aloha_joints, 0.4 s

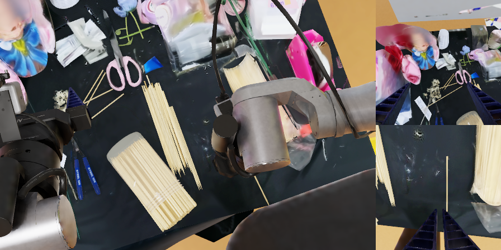R joints -51 -38 69 -109 -53 86 -15, 237 -92 37, 0 1 -100, 6 -100 -1, 12. L joints -8 8 8 -138 15 84 92, 437 216 244, 80 -13 -58, -15 -99 3, 103. Camera 155 60 1009, 20 -7 -98, -35 -94 0
[-0.134, 0.136, 0.133, -2.407, 0.266, 1.461, 1.601, 1.00, -0.886, -0.664, 1.199, -1.909, -0.918, 1.499, -0.255, 0.11]

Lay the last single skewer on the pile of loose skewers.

[-0.134, 0.136, 0.133, -2.407, 0.266, 1.461, 1.601, 1.00, -0.841, -0.684, 1.195, -1.926, -0.889, 1.495, -0.273, 0.11]
